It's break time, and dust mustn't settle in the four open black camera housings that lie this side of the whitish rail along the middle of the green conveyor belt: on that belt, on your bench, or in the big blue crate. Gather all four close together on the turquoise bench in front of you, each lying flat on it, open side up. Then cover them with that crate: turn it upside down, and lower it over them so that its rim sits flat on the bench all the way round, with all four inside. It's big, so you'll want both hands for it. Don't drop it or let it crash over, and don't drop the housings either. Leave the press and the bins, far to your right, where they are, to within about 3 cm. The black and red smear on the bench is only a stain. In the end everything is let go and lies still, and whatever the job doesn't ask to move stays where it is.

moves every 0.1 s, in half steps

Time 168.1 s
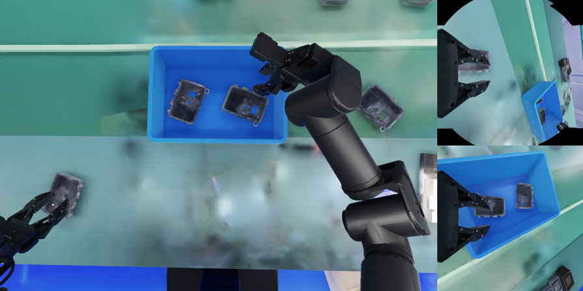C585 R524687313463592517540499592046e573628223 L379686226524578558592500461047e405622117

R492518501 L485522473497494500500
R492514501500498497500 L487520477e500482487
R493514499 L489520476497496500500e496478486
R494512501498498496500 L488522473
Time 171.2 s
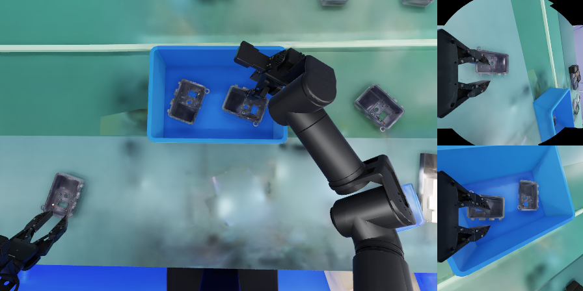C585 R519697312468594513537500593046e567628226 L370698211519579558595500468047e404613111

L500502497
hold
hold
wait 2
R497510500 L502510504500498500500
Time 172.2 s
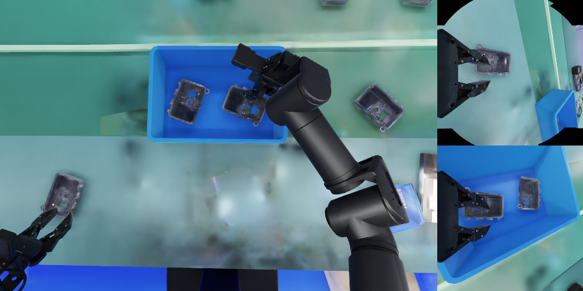C585 R518702313468594513537500593046e564628226 L371704212518580557595500469047e404615112

R495530496 L501520511
R492530497 L501520511e487504510
R495528496 L500516510e488502509
R495526496499502502492 L503520510498500499492
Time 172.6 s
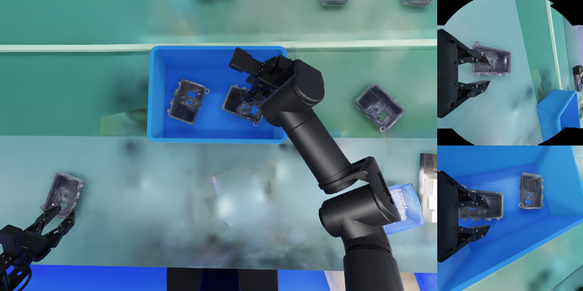C585 R516707313469594513538500593046e561629226 L371708214519580557595500469046e402616114

R496526499500502500492 L503526510500498500492
R494528498500500500494e496496505 L503526512500500500494
R495518496e502492507 L501516508
R504514501498500499490 L500512510500500500490
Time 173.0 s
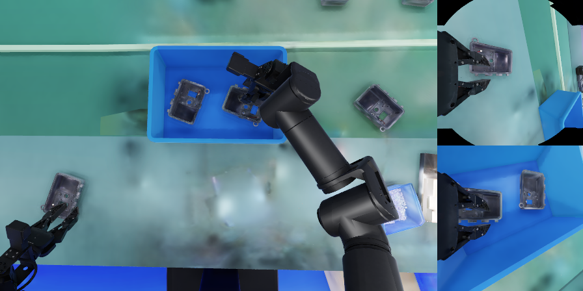C585 R515712313468594513538500593038e560629226 L372712215518580557595500470038e401619116

R503518502500502500490 L500518510502500501490
R497514500500500500463 L501514508500500500463
R498506496500500500467 L501504506500500500467
R501502498500500500479 L499498504500500500480
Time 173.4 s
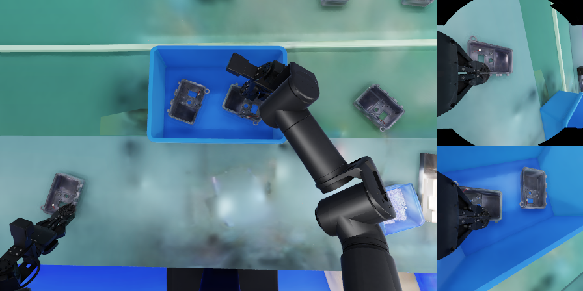C585 R514713313468594514538499593004e559629227 L372714216518580557595500470004e401620117

R503502500
R506504499
R504502498
R504490498 L500486503
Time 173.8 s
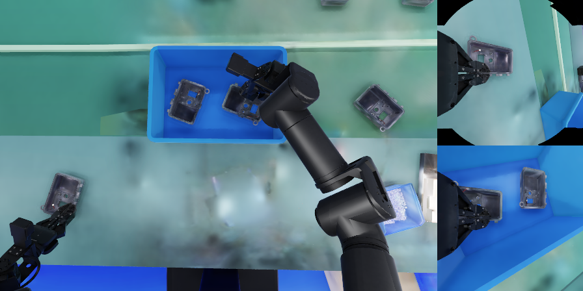C585 R515713313468594514538499592004e559629227 L372714216518580557595500470004e401620117

R504478498 L500474503
R500460500 L497458500
R497446500 L497448498
R498442506 L497446498
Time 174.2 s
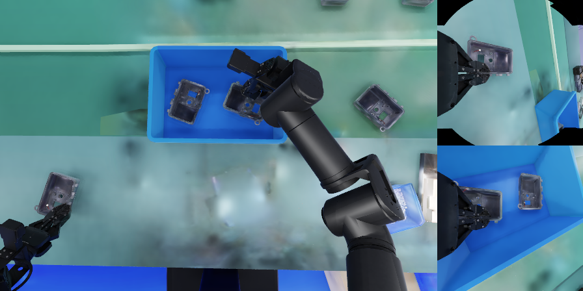C585 R515706313469594513539500592004e562628227 L372705217519580557595499470004e401617115

R496446505 L497450498
R498468503 L495472496
R498486503e508488506 L497490498
Re505492507 L498500496
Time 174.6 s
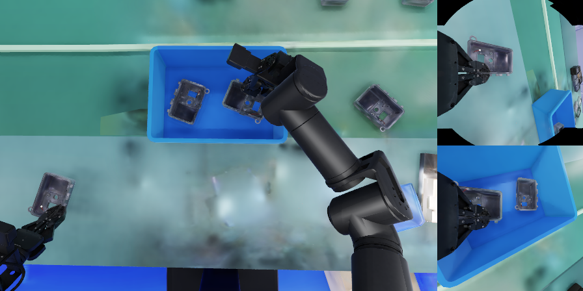C585 R515701313468594513538500592004e565626227 L372700217518580557595500470004e401614113

R502494504
R499496502
hold
hold
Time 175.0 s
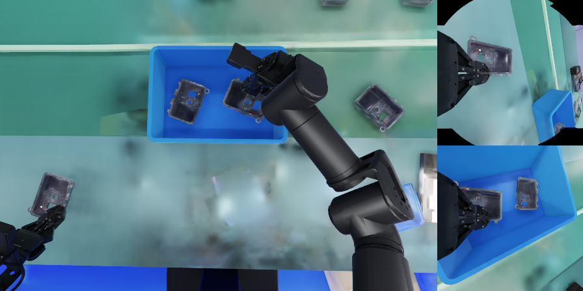C585 R515700313468594514538499592004e565626228 L372700217518580557595500470004e401614113

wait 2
R498488496 L519488502500506500496
R499476492 L538476507500510500496
R498458486500496500497 L564458512502520501496
R499446482 L583446514502526501496
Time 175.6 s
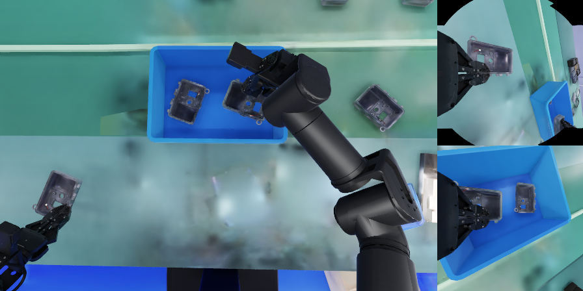C585 R515694310468594512537500593004e568625227 L382694218524580555592500460004e401611112

R499440482501494498497 L592440516500532500496
R496440479500492500497 L593438518500534500496
R496440463502492501497 L592440516500536500496
R495438448503492500497 L592442516500536500496
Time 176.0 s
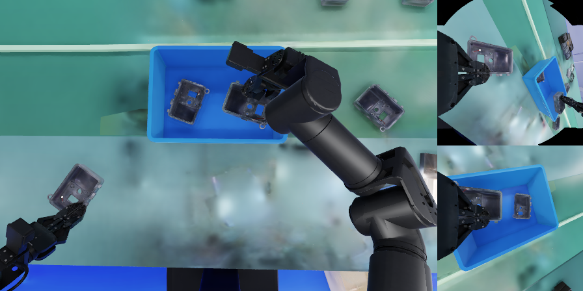C585 R514681304467594511533500594004e574622227 L401682221537580548580499439004e397605112

R496462453501494498497 L560464511500524503496
R495484468 L533484506502514501496
R498492473500496500497 L522496502500510500496
R498494470 L525496504500510500496
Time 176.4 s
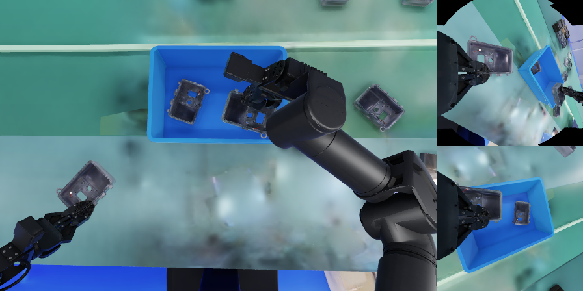C585 R513677297467594511530500595004e578622225 L408678223541580544573500431004e393603114

R498494470 L526496505500510500496
R495492471500496500497 L525496504500510500496
R497494472 L523496503500510500496
R500498472 L523500503500510500496
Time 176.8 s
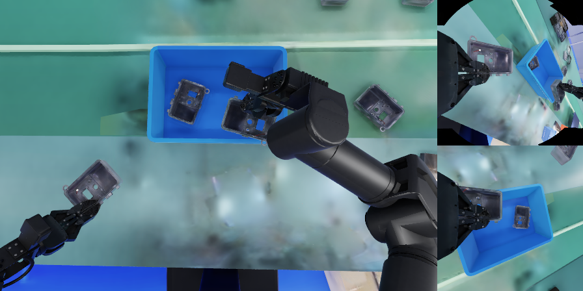C585 R513675291467594510528500596004e581622224 L412678223544580541568500427004e391603115

R498502470500496500497 L525504504500510500496
R496504469 L525504504500510500496
R498506468498496499497 L525504507500508500496
R498504468 L524506509500508500496
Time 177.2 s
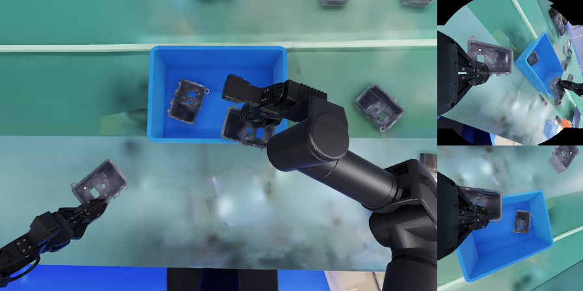C585 R512675285467594509526500597004e583623222 L416679224547580538564499423004e388603118

R499504469500496500497e505516484 L523506506502510501496
R496504469e504518482 L522506505502510501496
R496506476 L518504504501506498496
R498502480500498500497 L516504505501506498496
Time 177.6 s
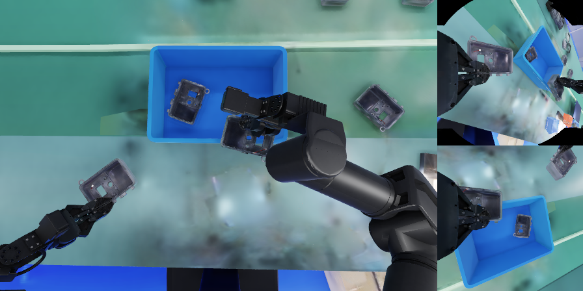C585 R512675280467594509524499597004e584625219 L420680224549580535559500419004e386604120

R500502474 L518508506500508500496
R498504468500496500497 L522510507500510500496
R498506468 L521512506500510500496
R498504470498496499497 L521512506502508501496
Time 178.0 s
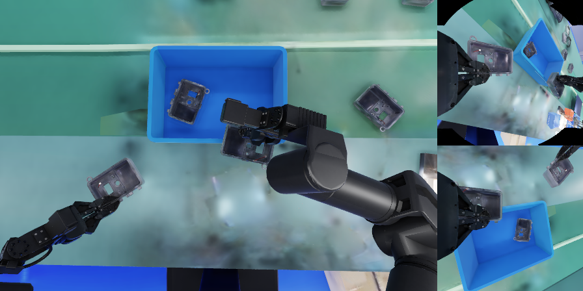C585 R511675275467594508522500598004e586626217 L424682225551580532554500416004e383604124

R496504469 L522510505502508501496
R496504469500496500497e502514484 L525508504500510500496
R497504478e501516483 L516506505500506500496
R496508476 L513508506500506500496
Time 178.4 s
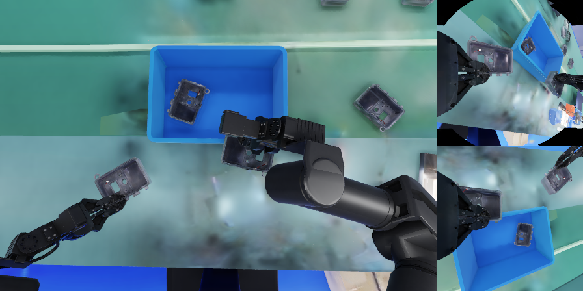C585 R511676269467594507520500598004e587627215 L428684226552580529550499413004e380605127

R496504476499498502497 L519512505500508500496
R498506470 L522512507503510500496
R499508469500496500497 L523510506501510498496
R496508469 L522512505500508500496
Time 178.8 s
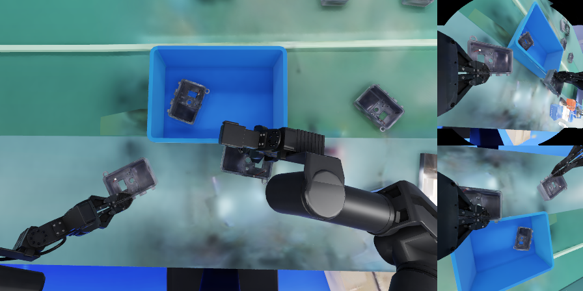C585 R510676264466594506518500598004e588628213 L432686226554580526544500410004e377606132

R496508469500496500497 L521510506500508500496
R496508469 L519512505500510500496
R500506480 L513508506502506501496
R498510480500498500497 L516508505502506501496
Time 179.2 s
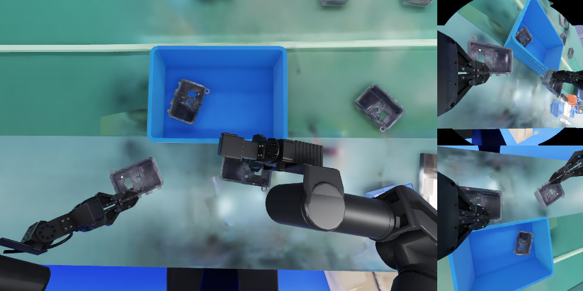C585 R509677259466594506516500599004e589629210 L435688227555580524539500408004e375607136

R497512478500496500497 L520510503500508500496
R498516470 L522510505500510500496
R498516473 L522510507500508500496
R498516470500496500497e499518476 L522510507500508500496
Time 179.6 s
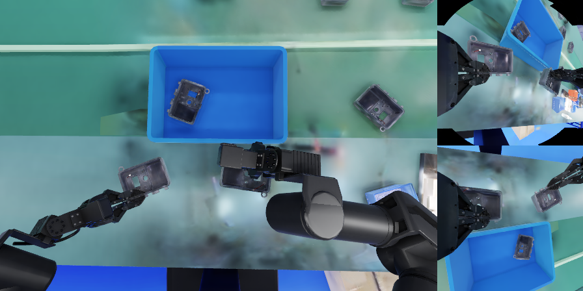C585 R509680254466594506514499599004e590631208 L440690228557580520534499406004e373608141

R498516470e499518476 L522512505500510500496
R496518466497496500497 L522512505502510501496
R498510480 L515508504502506501496
R498512483 L515508504500506500496
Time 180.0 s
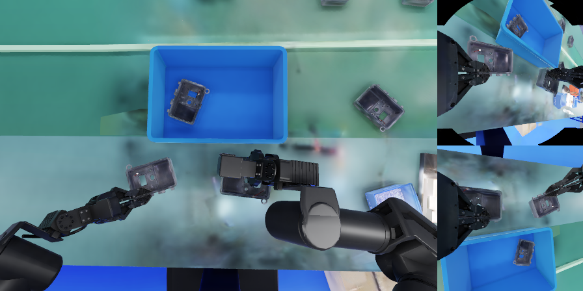C585 R509682250466594504512500599004e590633204 L443692228558580517529500404004e371609147

R498518480501498498497 L518512506500508500496
R497522472500496500497 L522512507500508500496
R497520472e498520468 L523510506500508500496
R497520475500496500497e496522466 L523510506502508501496
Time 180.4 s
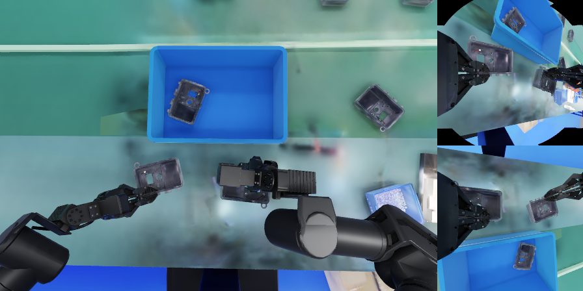C585 R508686245466594505510499599004e590636199 L448695229559580513523499403004e370610153

R494522472 L522512507502508501496
R497522475 L521512506500508500496
R496514482499498502497 L513508506500506500496
R496514482 L513508506502506501496
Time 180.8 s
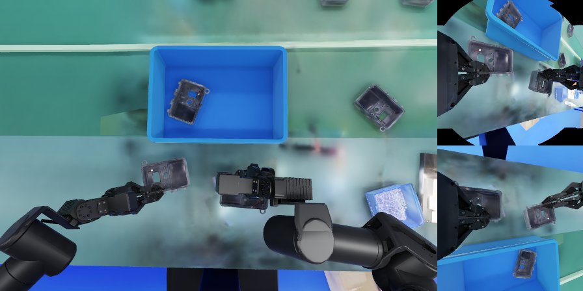C585 R508689241466594503509500600004e590638195 L452697230559580511518499402004e370613158

R499516482500498500497 L519510505502508501496
R499520479 L522512505500508500496
R499522476500496500497e493518461 L522512507500508500496
R497522475e491520457 L522512507500508500496
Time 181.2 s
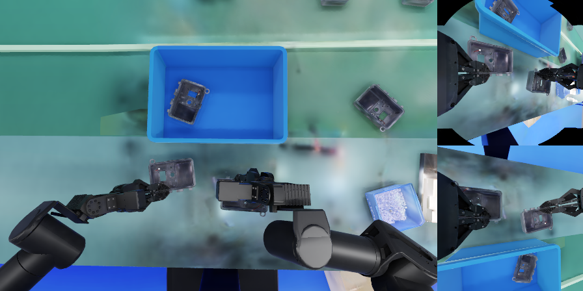C585 R508693237466594503506499600004e590640190 L456699230560580507512499401004e371617161

R495526471497498500497 L522512507500506500496
R496522476 L522512507502506501496
R498516486 L516508505
R498518486500498500497 L515508504501504498496
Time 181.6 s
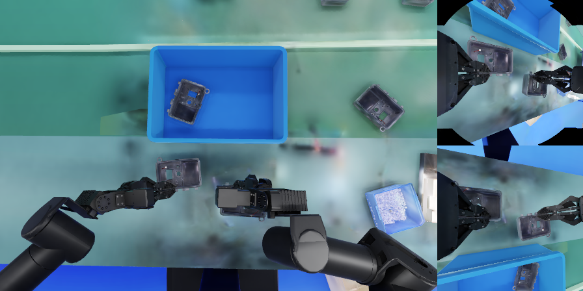C585 R507696233466594502505500600004e590642184 L460701231560580505509500400004e373621164

R498522483e493512467 L515512504500506500496
R499526482498498499497e493512461 L516512505500506500496
R497526478 L516512505500506500496
R498524480499498502497 L516514505
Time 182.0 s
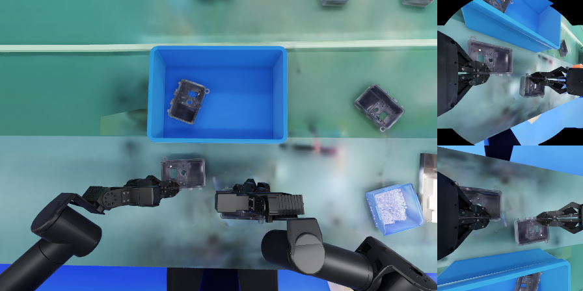C585 R507701230466594501504500600004e589643179 L463704231560580502505499400004e375625166

R498522483 L516512505501504498496
R501522486 L515510504500506500496
R501518488500498500497 L510508503
R500516490 L509508505
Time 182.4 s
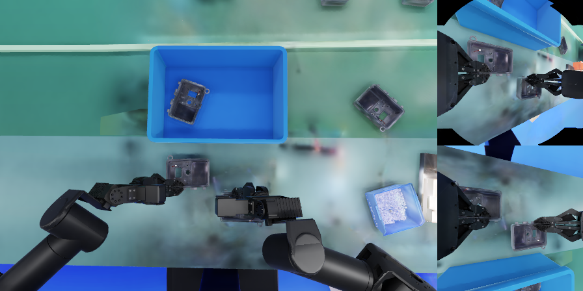C585 R506705227465594501502500600004e589644175 L465706232560580501502499400004e378628167

R502518494 L506512502502502501496
R501518496 L506512502
R500516497 L508510503
R498512496 L506510502500502500496
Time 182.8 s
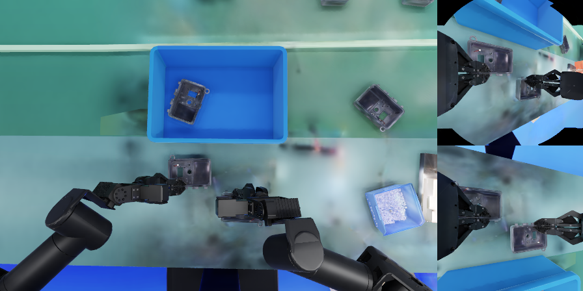C585 R507708226466594501502500600004e589644173 L467708232560580500501500400004e379629168

R498512496 L506508502
R498510496 L505508504
R498510499 L506506502501502498496
R498510499 L504506501
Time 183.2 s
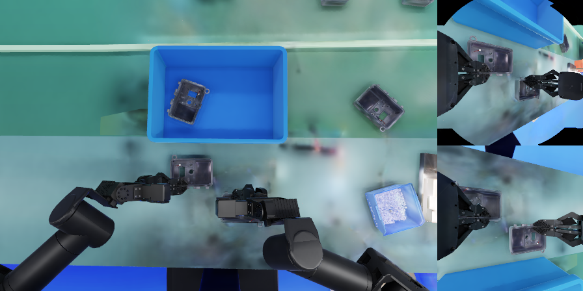C585 R506710226466594501502500600004e589644172 L467710232560580500500500400004e380630168

R498510499 L503506502
R498506499 L503504502
R498506499 L502504501
R498508499 L502506501
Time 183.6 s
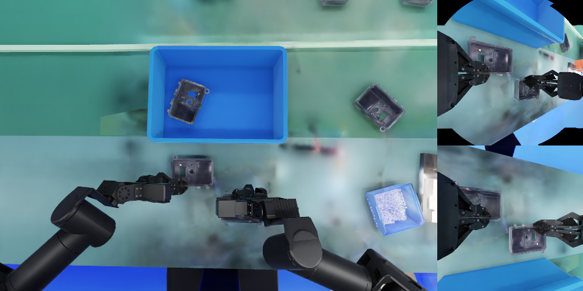C585 R506711225466594501502500600004e589644172 L468711232561580500500500400004e380631168

R498510499 L500508503500502500496
R499510502 L500508503
R499508502 L500508503
R497508500 L502508501
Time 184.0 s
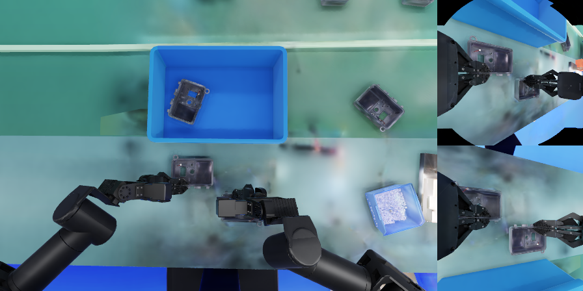C585 R506713225466594501502500600004e589644171 L468713232561580499499499400004e381632168

R497508500 L502506501
R498506499500498500523 L500504503502500501522
R500502500500498500523 L500500503502500501523
R500500500500500500518 L502500501502500501518
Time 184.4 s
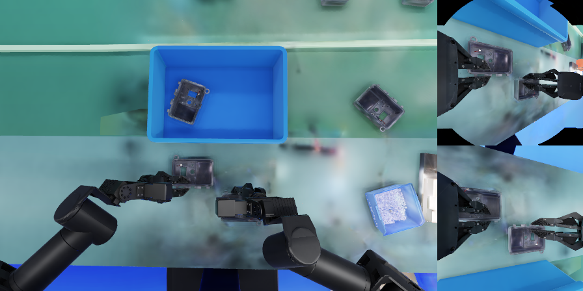C585 R506714225466594501501500600021e588644171 L468713232560580499499500400022e381632168

R500502500500500500507 L502500501500500500507
hold
hold
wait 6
R502480501 L500480503
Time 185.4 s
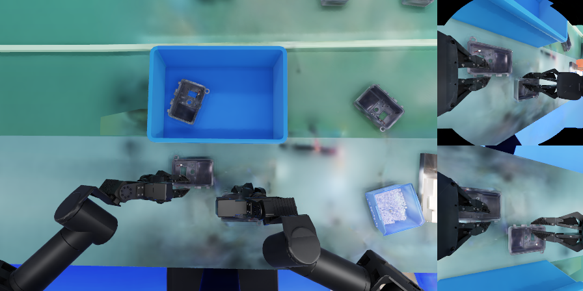C585 R506713225466594500501500600025e589644171 L468713232560580499499499400025e381632169

R503460502 L502460504
R530446516503512500500 L502444514502492501500
R556442526504524501500 L501442518502488501500
R575442534506532502500 L505442522501486498500
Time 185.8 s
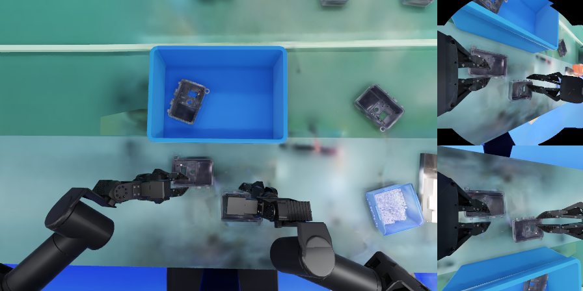C585 R514703229465594506513498599025e592642170 L468702235560580502505499400025e380631168

R580444535506534502500 L505442527500482500500
R580446535504536501500 L507442533501478498500
R576446532504536501500 L510442539502478497500
R572448531506534502500e499498463 L508446545502476497500
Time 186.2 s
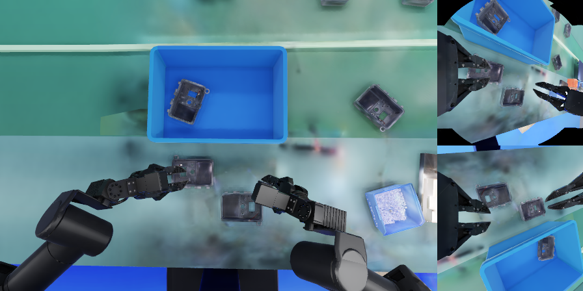C585 R529692237467593519538495592025e597638165 L469692242559580511521498402025e383633169

R570450530506534502500e493502464 L510444551502474497500
R569454526505536504500 L510444551502474497506
R566452529505534504500 L512444553504474495506
R563454530506534502505 L510448551504476495507
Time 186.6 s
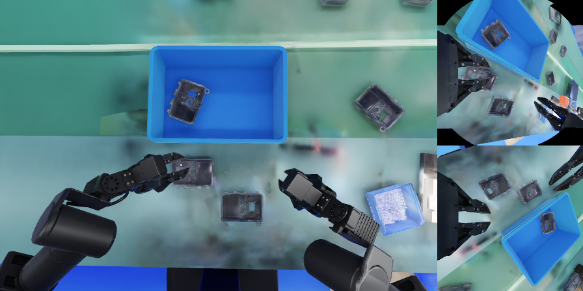C585 R544682242472591529560493580026e595639161 L471682251557579523539498408031e389639173

R564454532507534501505e468524498 L509448550504478495500
R543468523503526502506 L506464538504484498500
R527488514500518503500 L506480525503490500500
R524490514503514502500 L505490517501494498500
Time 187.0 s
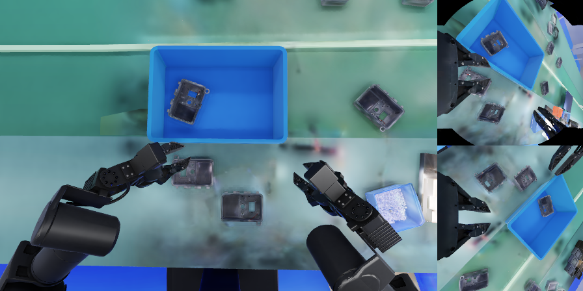C585 R552676246477590536572491569031e591642160 L472676258556578529548498413034e394643179

R524488514503514502500 L504488518501494498500
R527488511502516501500 L501492518500492500500
R518492509502510501500e487508500 L502494514502494501500
R517498511502510501500 L501496511500494500500
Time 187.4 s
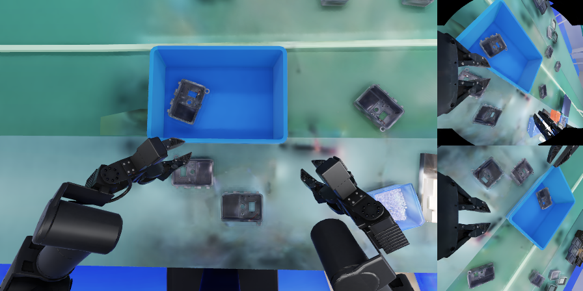C585 R557675248479590539578491562032e588644160 L473675261555577532552498415034e397644181

R521502512502514501500 L502496514501492498500
R526504513502516501500 L502494520503492500500
R526504513502516501500 L501496518500492500500
R526504513503516502500e457520489 L501496518500492500500
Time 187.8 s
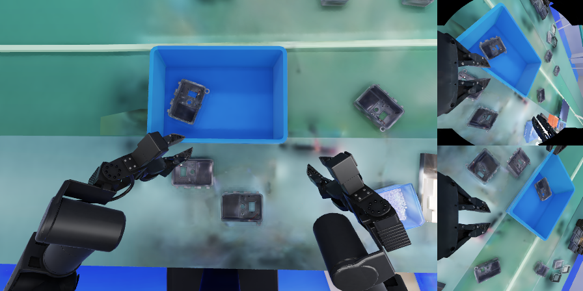C585 R562676251483589543584490553032e584646159 L473674264553577535557498418034e400646183

R515502507502510501500e457520487 L501498511
R516506505502510501505 L501502511500496500506
R521508509502512501505e457518494 L500504516500492500506
R525508510502516501500e444522494 L501506518500492500505
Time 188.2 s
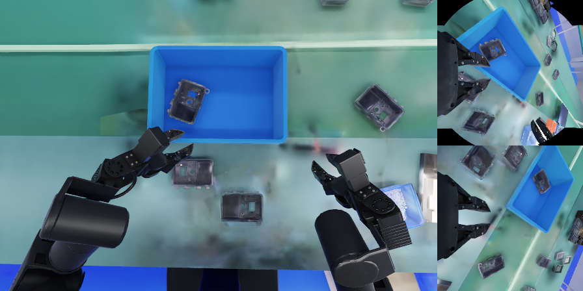C585 R567677253487588545588490546035e576649158 L474675267552577538560498420038e403647184

R524508509500516503500 L503508515500492500500
R524506511503516502500 L502508517500492500500
R517502511504510501500e467510500 L501506508
R514504508502510501500e465510503 L501506508499494502500
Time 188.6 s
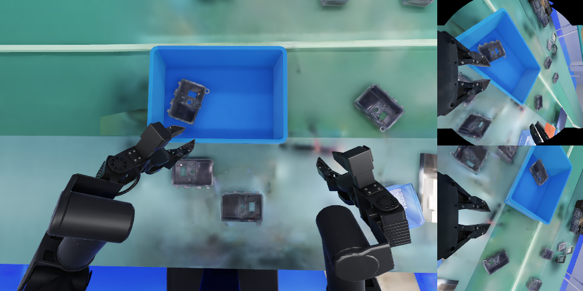C585 R571678255490587548592490538036e569652158 L474675270550576541564499423040e407649185

R521508509502514501500 L502506514499492502500
R524506514503514502500 L507510511497492500500
R526506513503516502500 L505512509497492500500
R527506514502516501500 L508514509497492500500
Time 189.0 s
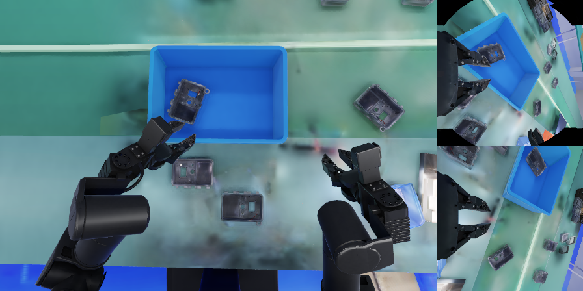C585 R576680257494587549596490528036e566653159 L474676274548576544568499427040e414651184

R515502510502510501500 L503510505
R517502511503510500505e483504509 L505510507497496500500
R521504512503514502505 L500510513500494500500
R524506514503514502500 L504510514500492500500
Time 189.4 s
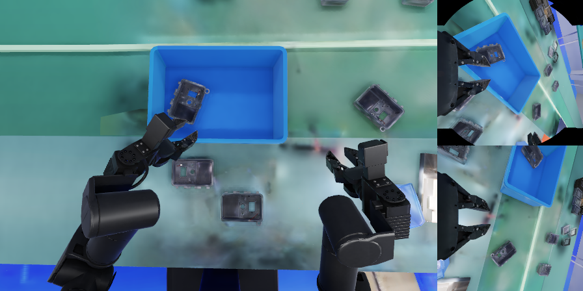C585 R580682259498586551598490520040e563654161 L475678276546577545571499430040e419653184

R527506514504514501500 L500510516500490500500
R526506513503516502500 L503510515500492500500
R517502508502510501500 L499506512
R517502511503510500500 L497506513499494502505
